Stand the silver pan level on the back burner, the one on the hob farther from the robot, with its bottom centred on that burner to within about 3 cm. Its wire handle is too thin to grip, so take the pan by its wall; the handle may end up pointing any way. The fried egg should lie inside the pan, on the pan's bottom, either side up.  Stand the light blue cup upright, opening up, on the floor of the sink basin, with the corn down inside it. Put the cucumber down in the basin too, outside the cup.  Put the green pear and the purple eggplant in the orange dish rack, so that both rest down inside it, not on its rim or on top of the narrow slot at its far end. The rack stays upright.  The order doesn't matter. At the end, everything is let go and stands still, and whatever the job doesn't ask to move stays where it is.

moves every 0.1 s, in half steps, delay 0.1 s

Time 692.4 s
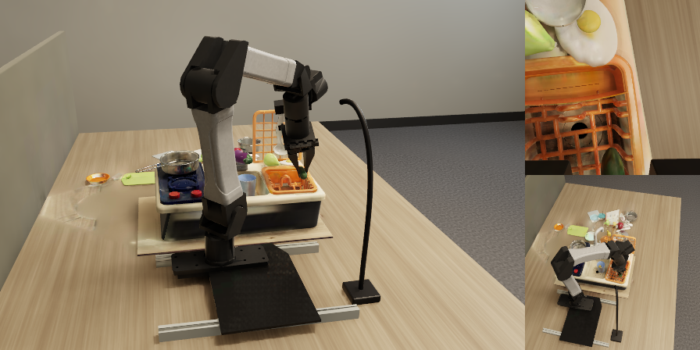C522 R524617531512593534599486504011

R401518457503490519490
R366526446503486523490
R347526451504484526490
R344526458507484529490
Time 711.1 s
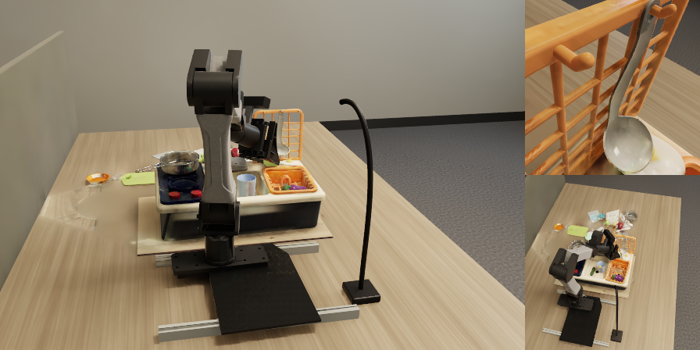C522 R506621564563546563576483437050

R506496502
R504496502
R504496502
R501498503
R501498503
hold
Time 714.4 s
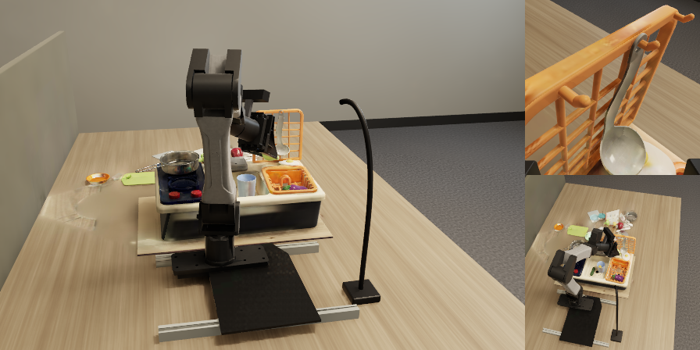C522 R506617564563546563575483437030

hold
R500506476496502500490
R499512452493500501490
R508508440492490503490
R516516433487480505490
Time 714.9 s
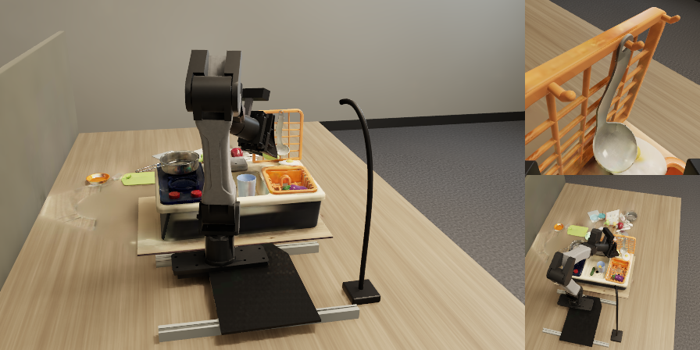C522 R506614561563545563575483436029

R521532431477456514490
R520540433470434520490
R516540448468414523490
R504536465471400527490
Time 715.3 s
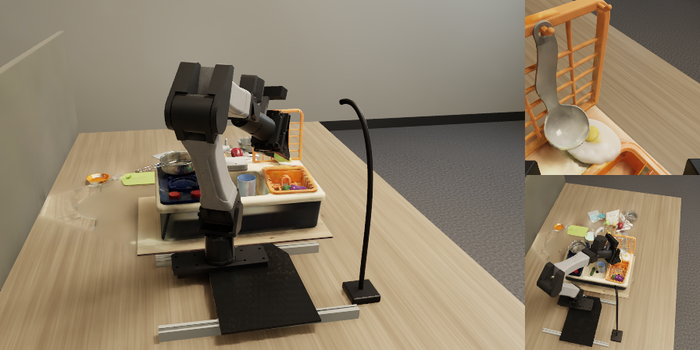C522 R514613548553554565583484446029

R495526476477392529490
R497504486490390528490
R492512499502406520490
R490526509510426511490
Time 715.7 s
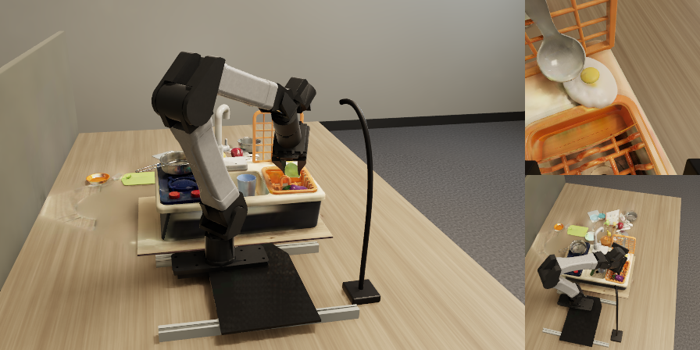C522 R519619538509574566599499489029

R481556509511450505490
R480578502507468503490
R482568501504482502490
R479558493498490504490
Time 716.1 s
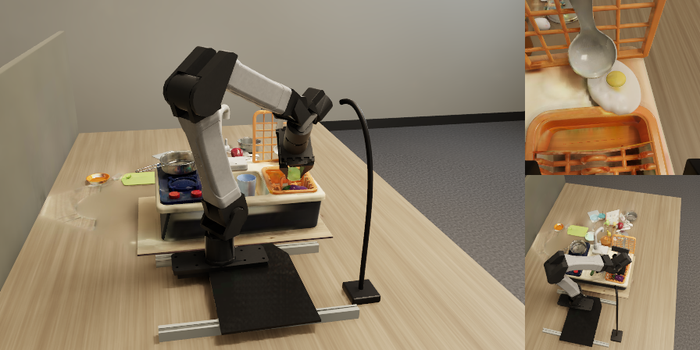C522 R518623540497570571600497507029

R485534495501492503490
R485528494498494504490
R482530490497494507514
R482530490497494507513
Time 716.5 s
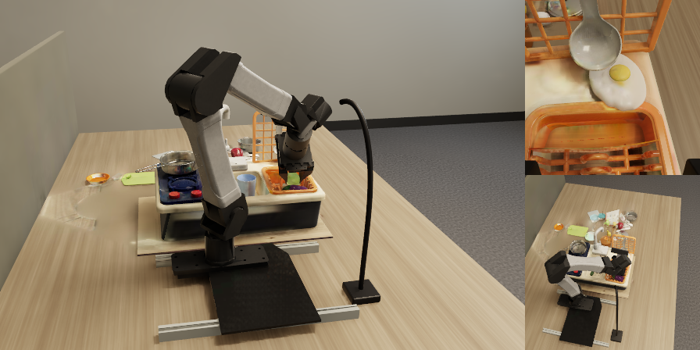C522 R519625541497569572600495508030

R482530490497494507510
R482530490497496507500
R486526492498496506500
R492518494
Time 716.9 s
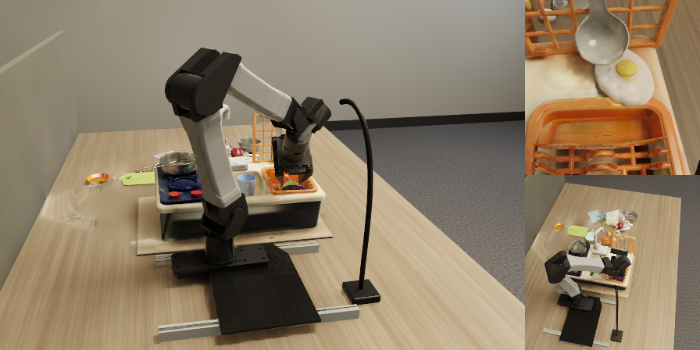C522 R517627540495570572599497510041

R497510497
R498504499
R500502500
hold
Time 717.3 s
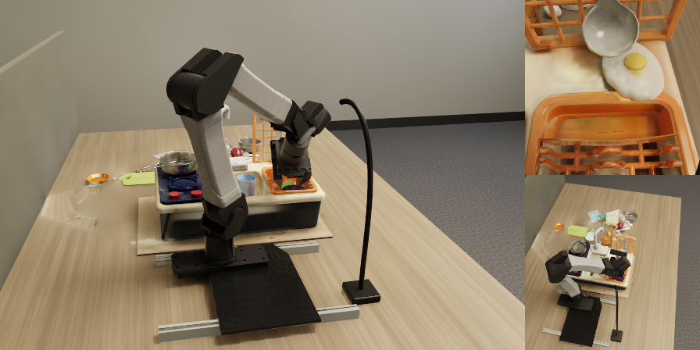C522 R516629540493570571599498511041

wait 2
R507476505501500498500
R510450511504500495500
R512420514505500493500
R520390520512502488500
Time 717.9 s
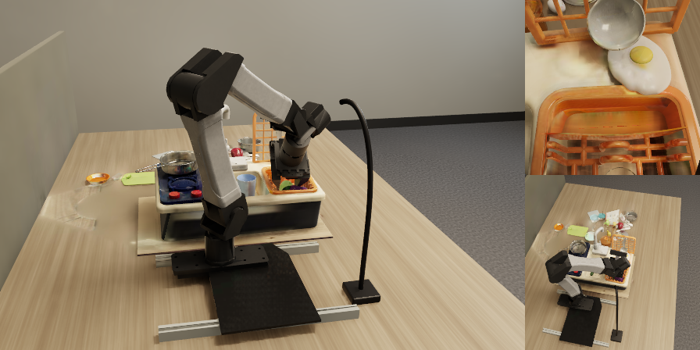C522 R515628539491572569599502511041

R526394525527496479532
R530410526537492475532
R541418537532482486517
R548422545522474499500
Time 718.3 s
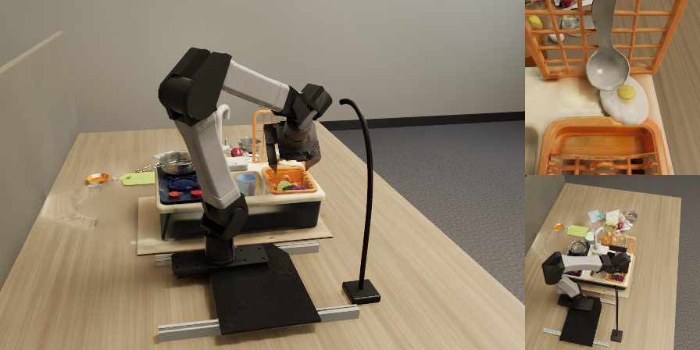C522 R518616542494563577599493514073

R541442552504472506500
R530460552493472506500
R515496535492480503500
R509522524496488498500
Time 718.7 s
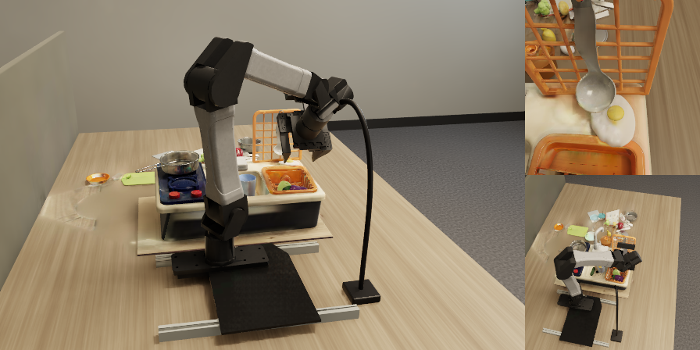C522 R523614547479565573597503525072

R503514514500494496500
R500502509
R497500503
hold
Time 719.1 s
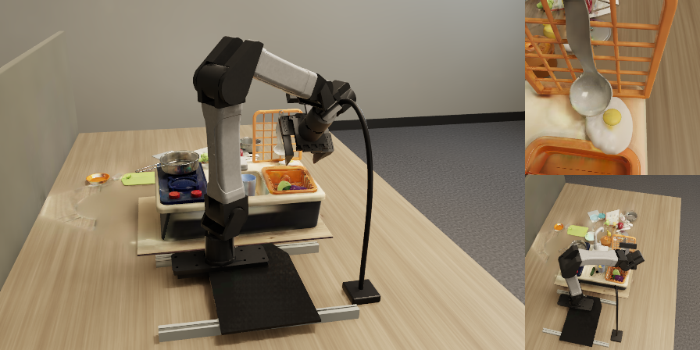C522 R524615549478565572596502527072

hold
R489500521506498502500
R478502541510500507500
R469504556515500511500
R461508559514502517500
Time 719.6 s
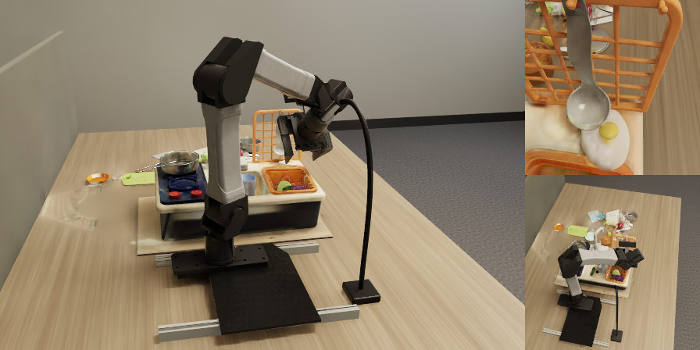C522 R523615555478561576595496530072

R463512551509504519500
R465518540504506521500
R475526528499506517500
R484532521496508514500
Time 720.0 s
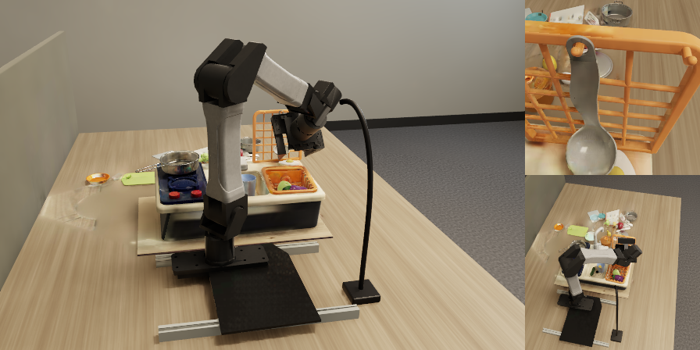C522 R519617563476555580595497530072

R487530514495506511500
R492528509494506508500
R496522505494506504500
R499518502495504502500
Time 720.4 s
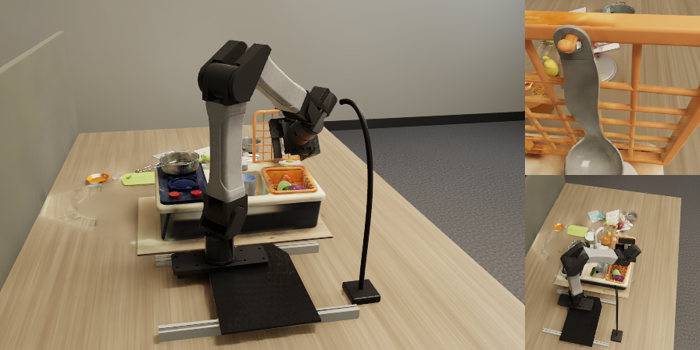C522 R517621566475554580595501530072

R501514498496504500500
R503510499
R503508499
R503506499
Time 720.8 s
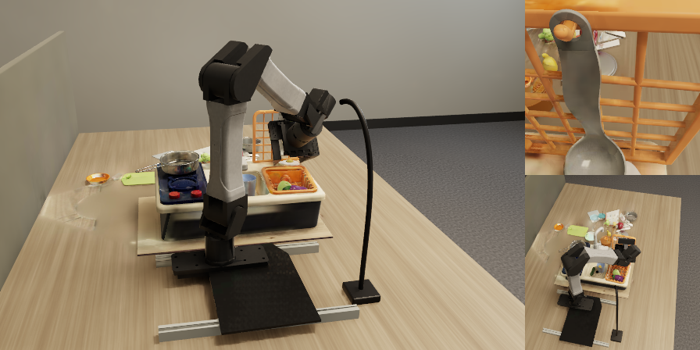C522 R517622566475554580596501530072

R503506499
R503506499
R502504501
hold
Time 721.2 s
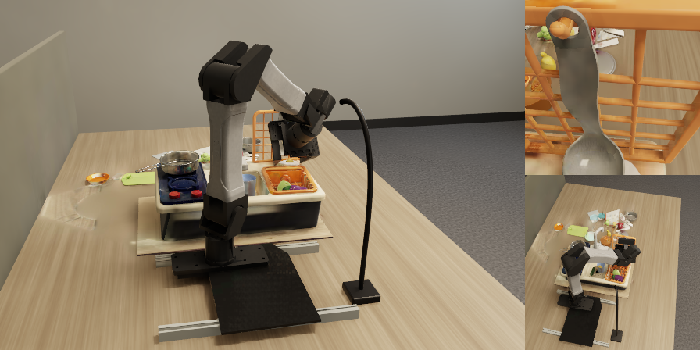C522 R517622566476555580596500529072

hold
hold
R500502500499500502495
R500502500499500502495
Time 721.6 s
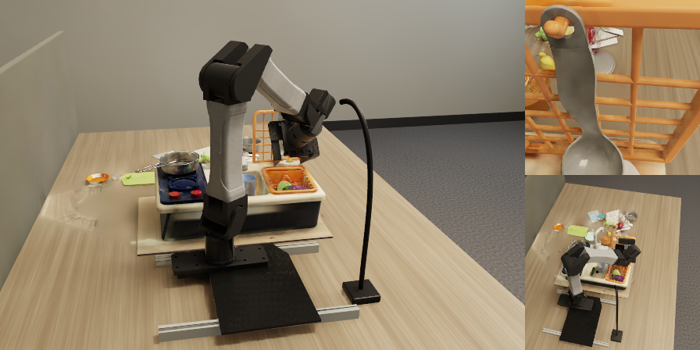C522 R517622566476555580596501528068

R500502500499500502490
R498502499499500502490
R498502499499500502490
R496500498499500502490
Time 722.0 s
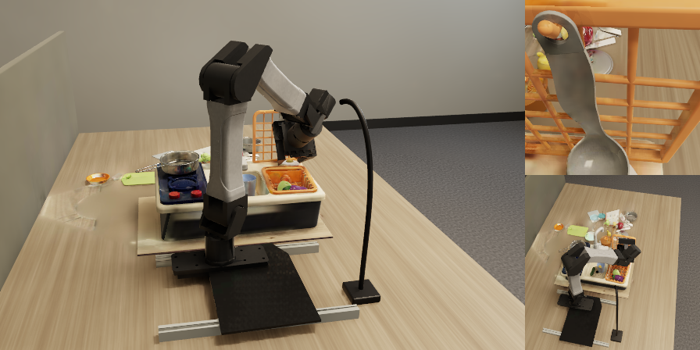C522 R517622567476555580596500528054

R498502499499500502490
R498500499499500502490
R498500499499500502495
R498500499499500502495
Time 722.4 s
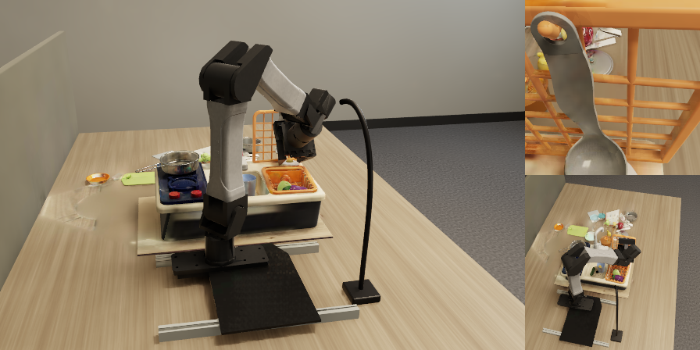C522 R517622567476555580596500528048

R497484497499500502495
R496468494499500502505
R500468496
R502470501
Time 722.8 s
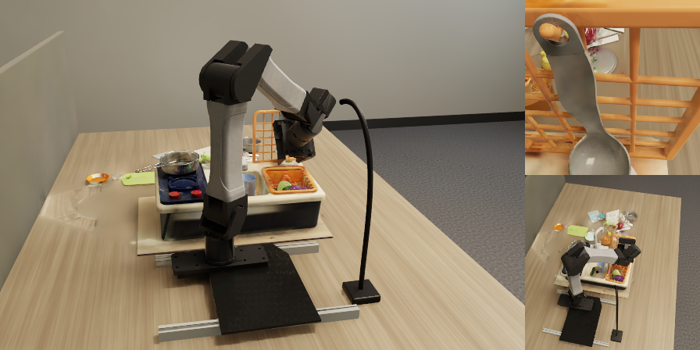C522 R516622566475557579596504528048

R505470504507500494500
R505470504507500494500
R505470504507500494500
R505472504507500494500
R507472505507500494500
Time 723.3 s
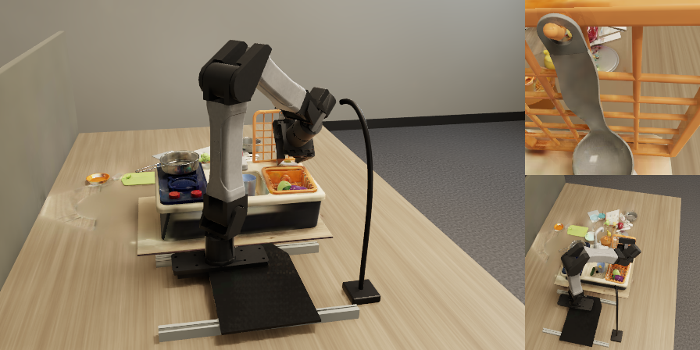C522 R516622565474557578596505528048

R508472508509500493500
R508476508507500494500
R508482508506500496500
R508490506
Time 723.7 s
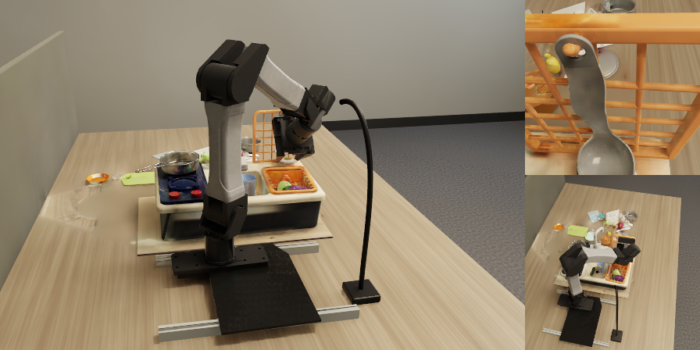C522 R516620565475556579596503528048

R505494504
R505496504
R503496503
hold
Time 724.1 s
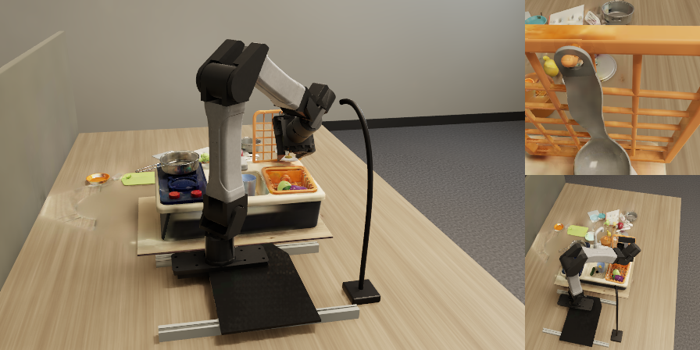C522 R516619566476556580596502528048

hold
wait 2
R504500480
R510500461
R513496445
